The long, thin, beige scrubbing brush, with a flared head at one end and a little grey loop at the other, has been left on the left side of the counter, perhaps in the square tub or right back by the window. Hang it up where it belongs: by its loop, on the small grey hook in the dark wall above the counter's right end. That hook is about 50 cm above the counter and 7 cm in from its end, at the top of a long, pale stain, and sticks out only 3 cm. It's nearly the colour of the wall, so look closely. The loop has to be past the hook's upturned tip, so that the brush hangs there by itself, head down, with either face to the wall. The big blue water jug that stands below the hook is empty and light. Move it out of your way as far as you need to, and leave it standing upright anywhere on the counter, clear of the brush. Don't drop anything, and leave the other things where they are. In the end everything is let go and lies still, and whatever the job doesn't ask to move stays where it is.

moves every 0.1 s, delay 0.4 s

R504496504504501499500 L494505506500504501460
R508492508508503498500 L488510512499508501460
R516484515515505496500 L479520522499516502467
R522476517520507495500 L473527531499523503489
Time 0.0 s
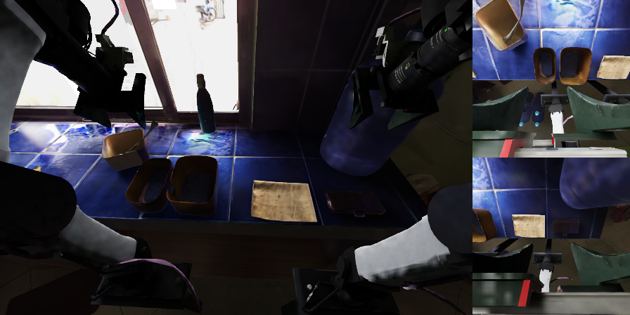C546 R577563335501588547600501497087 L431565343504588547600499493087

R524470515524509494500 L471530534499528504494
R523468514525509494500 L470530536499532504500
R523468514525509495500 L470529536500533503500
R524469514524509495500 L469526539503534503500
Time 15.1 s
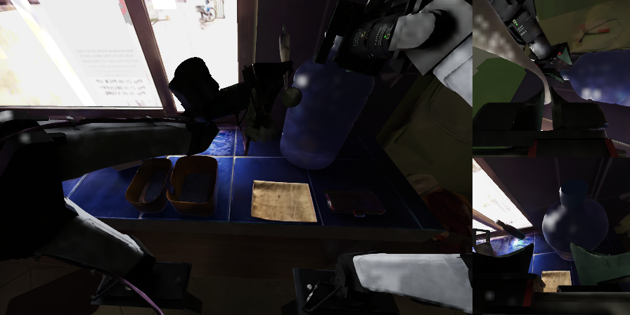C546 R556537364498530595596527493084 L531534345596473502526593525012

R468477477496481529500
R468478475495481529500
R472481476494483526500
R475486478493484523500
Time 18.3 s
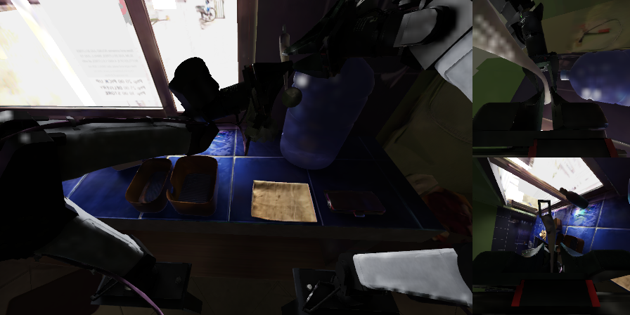C546 R526532354434524571552583521036 L531534345596473502526593525012

R497501505
R497499503
R497499502
R497499502
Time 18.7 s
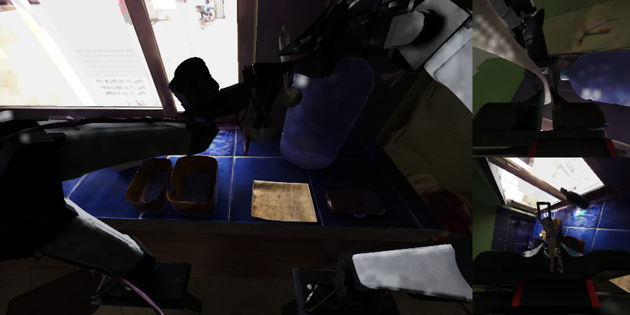C546 R525533357434524571552583520036 L531534345596473502526593525012

R498499502
R498499502
R499498501
R499498500
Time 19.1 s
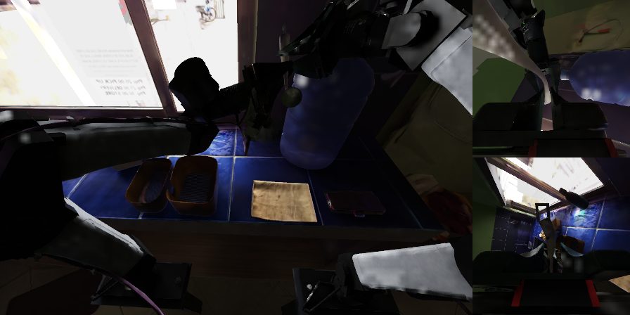C546 R524533357434524572552583520036 L531534345596473502526593525012

R500498500
hold
hold
R500500500500500500465
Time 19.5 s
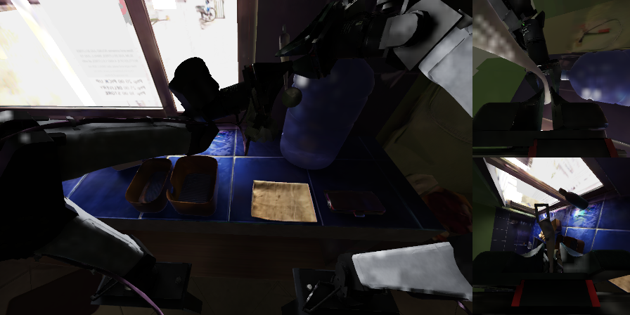C546 R524533357435525572553583519036 L531534345596473502526593525012

R500501501500500500465
R500501501500500500483
R500501500500500500483
R500501500500500500484
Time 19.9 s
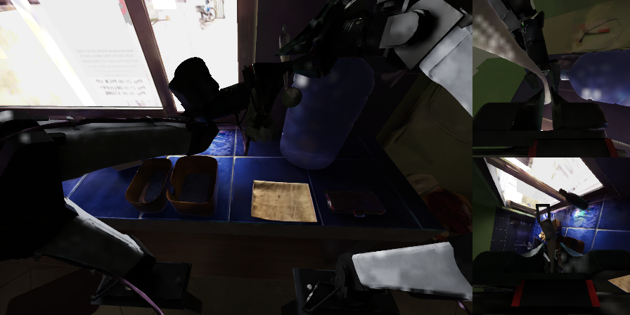C546 R524533357435524572553583520018 L531534345596473502526593525012

hold
L500500500500500500540
R500500500 L500500500500500500540
L500500500500500500533
R503511502497501498490 L499495499502499499506
R509510498498501498490 L494496499
R515509495498502497490 L489497499503499499500
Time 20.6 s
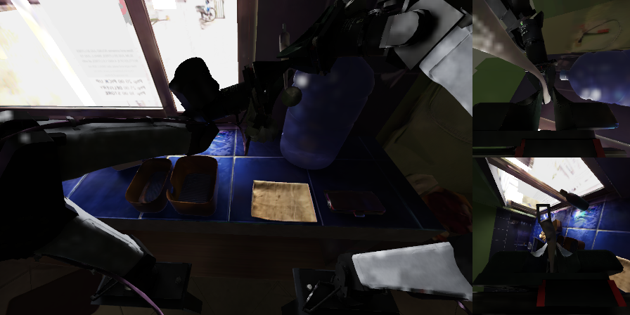C546 R523530357434521572551583523018 L531535346597474502525594522050

R528507493500504493490 L481501498
R543505494503507489490 L474503499
R552496500511508484490 L470514502
R556486503517508481490 L473526504494501504500
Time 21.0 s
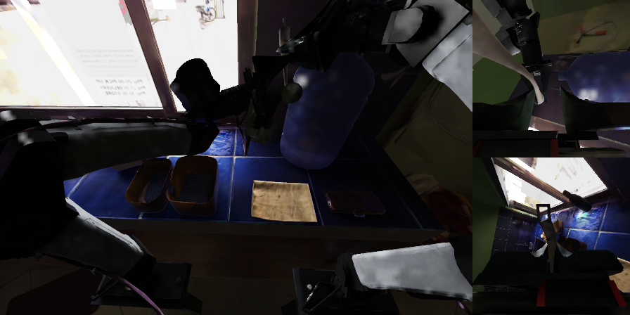C546 R523530356433521571551583523018 L531535345597474501525594523053

R558481506520508478490 L479530505491502505500
R559485508519508476490 L482528504491503505500
R559490511517508475490 L489523503491503504500
R560493514516508475490 L495521503491502504500
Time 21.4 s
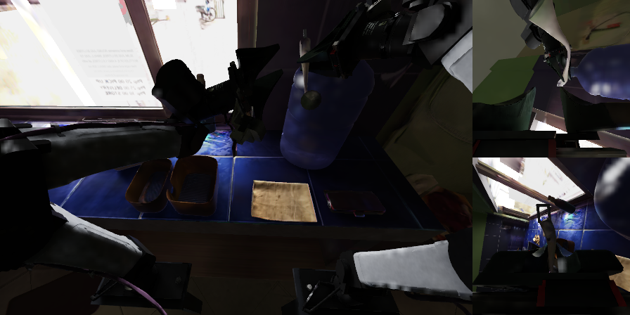C546 R541534359447529580564576515018 L521531344595469501529590533055

R560492516515509476490 L499519504491502504500
R561491515515510476490 L499518505492501504500
R561490515515511477490 L499518505493501504500
R562491515514513478490 L499518506493501504500
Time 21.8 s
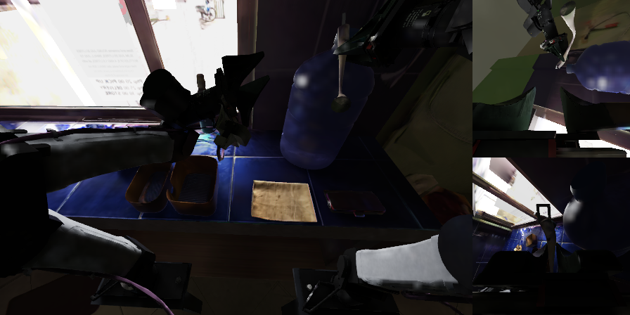C546 R563532363465525590581556516018 L517533344595469501529590531055

R563498515511514481490 L500515505494501503500
R565506516509516483490 L500510504495501502500
R567511517507517485490 L501507503497500501500
R567512517506517487490 L501505503
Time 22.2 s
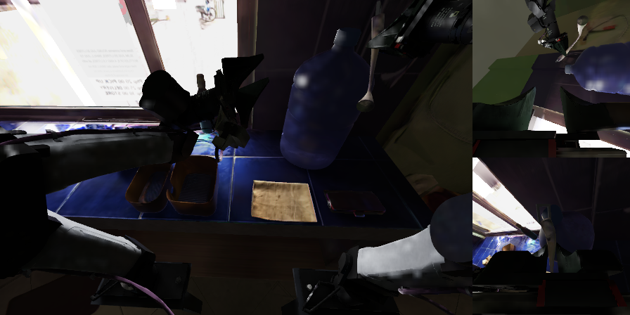C546 R586526370484512598595529512018 L517535344596471501528592528055

R568511516507518488490 L501503502
R568510516507519488490 L501502502
R568511515507519489490 L501502502
R569512515507520490490 L501502502
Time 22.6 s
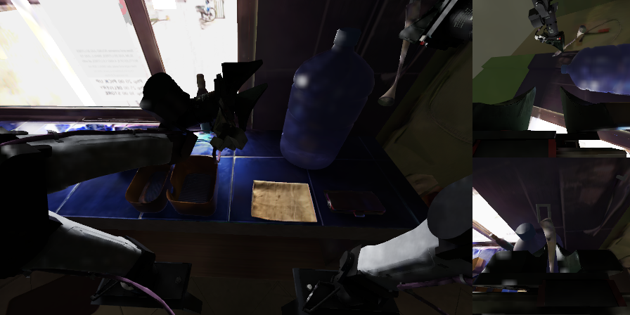C546 R607524376502499600599511498018 L516537344596472501527593526055

R568512515506519491490 L501502502
R567512515506519491490 L500502502
R556507518505516492490 L500502502
R544497519505514493490 L501502501
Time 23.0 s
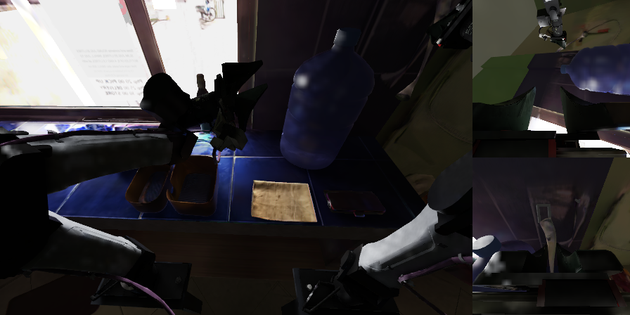C546 R625523381518486597598499482018 L516537344596472501527593526055

R526487518505509494490 L500501501
R514482517504506495490
R505483514503503496490
R500487513502502497490
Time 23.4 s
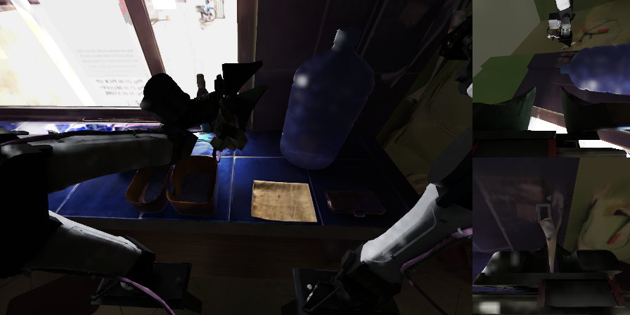C546 R644531389532481593594495467018 L517537344596472501526593525055

R500492507501501498490
R501494503
R501494501
R501493500
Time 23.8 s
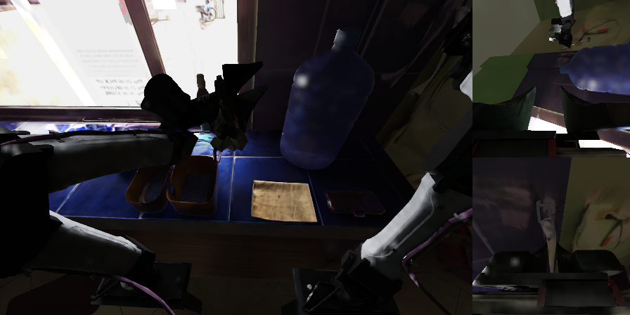C546 R647527394535477591592492462018 L517538344596472501526593525055

R500493500
R500494500
R500495500
R500498500
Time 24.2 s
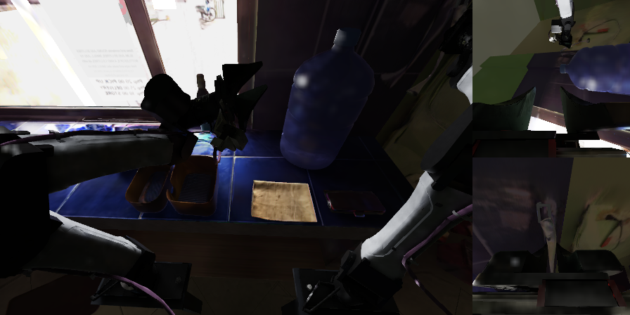C546 R648527394535477591592492462018 L517538345596472501526593525055

hold
hold
hold
R500500504500501499490
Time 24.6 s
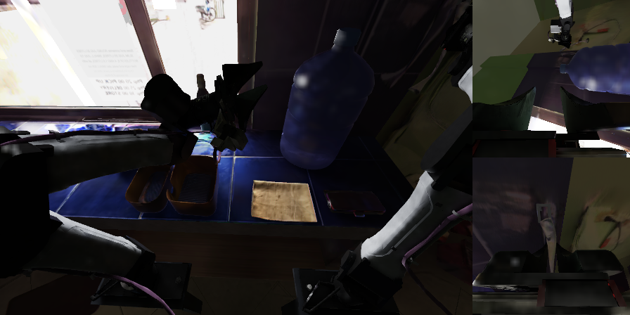C546 R648526394536476590592491462018 L517538345596472501526593525055

R501500507500503499490
R501500509499503499490
R502499508499504499490
R503498507500503499490
R503497507
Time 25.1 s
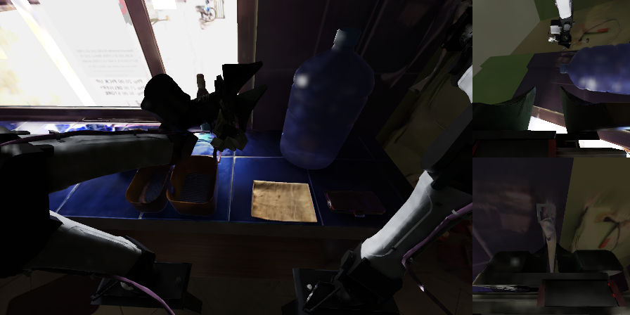C546 R648526395536476590592491461018 L517538345596472501526593525055

R502499508
R502500508
R501500508
R501500508
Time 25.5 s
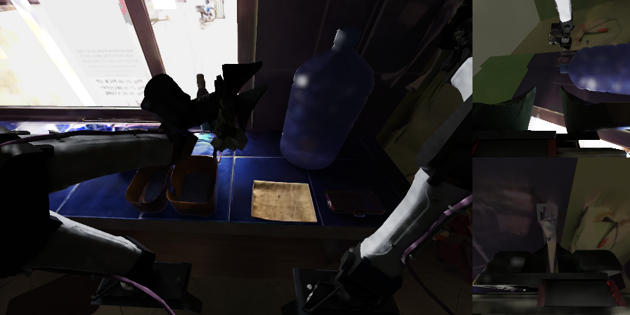C546 R648526399538477589590490459018 L517538345596472501526593525055

R501499508
R500500508
R501501508
R500503508
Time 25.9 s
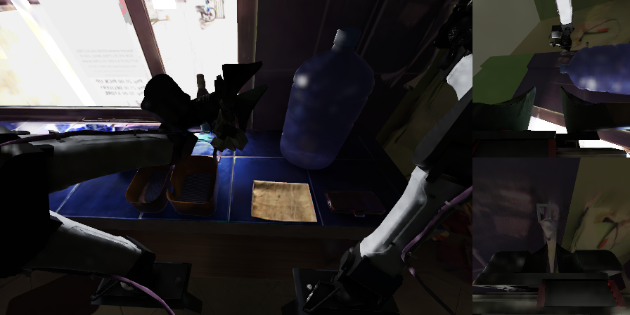C546 R648526402539477589590490458018 L517538345596472501526593525055

R501504509506501499490
R501504509511501499490
R501509509512500501490
R499512509511499503490
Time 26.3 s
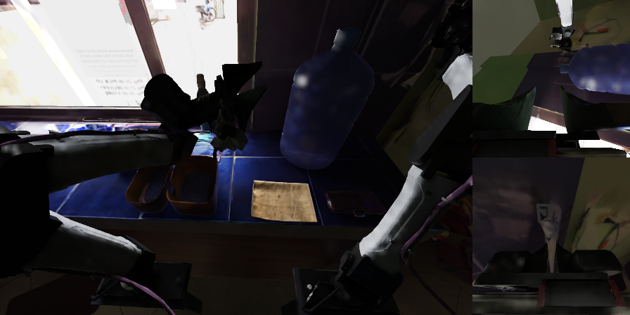C546 R648527405539477589590490458018 L517538345596472501526593525055

R498513509511498504490
R498515510511498504490
R497515509508498504490
R497515507504498504490
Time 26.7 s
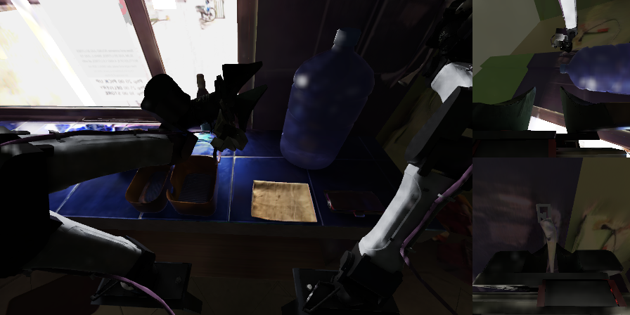C546 R650525407539462584589491455018 L517538345596472501526593525055

R498515505501498504490
R500514503500498504490
R500514502499498503490
R500514502499498503490
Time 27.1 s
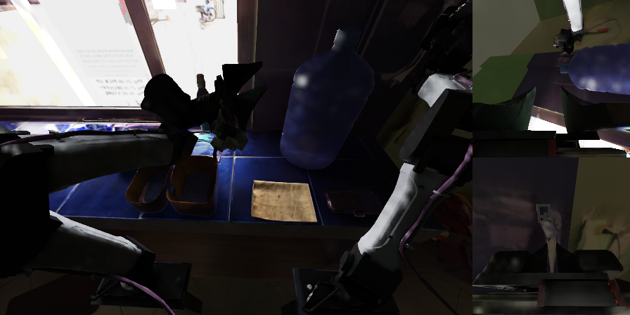C546 R649525409538453579589496454018 L517538345596472501526593525055

R500514502499499503490
R500511502499499503490
R500505501
hold
